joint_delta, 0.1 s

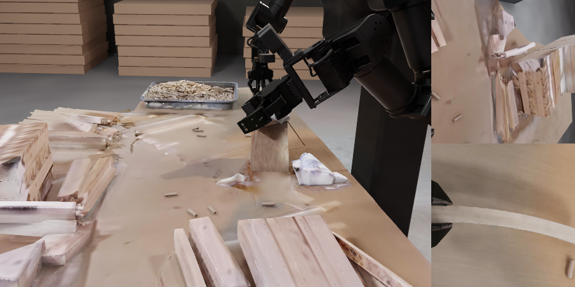R joints 124 -77 -63 -115 0 -2 32, 136 -431 62, -2 25 -97, 100 4 -1, 18. L joints 24 7 25 -153 -19 70 -54, 357 339 256, 79 -18 -58, -24 -97 -3, 107. Camera 509 1227 580, -11 -92 -38, -99 12 0

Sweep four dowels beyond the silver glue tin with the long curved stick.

R495489498429486581496482
